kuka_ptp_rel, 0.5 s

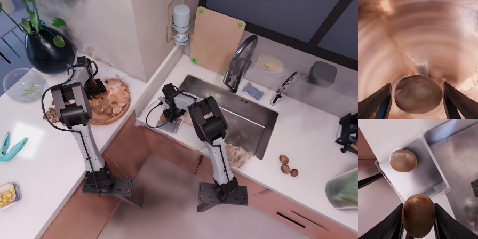R joints 33 130 87 -36 -2 -9, 379 2 109, 13 14 -98, 67 -74 -1, 39. L joints 18 129 100 -51 -3 -16, 445 408 171, 15 10 -98, 57 -82 0, 65. Camera -141 -50 1094, 46 1 -89, 7 -100 2

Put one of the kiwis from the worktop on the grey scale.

R: PTP_REL {A1 -0.03, A2 0.25, A3 0.18, A4 -0.16, A5 -0.14, A6 -0.03}
R: GRIP(36.4)
L: GRIP(65.5)
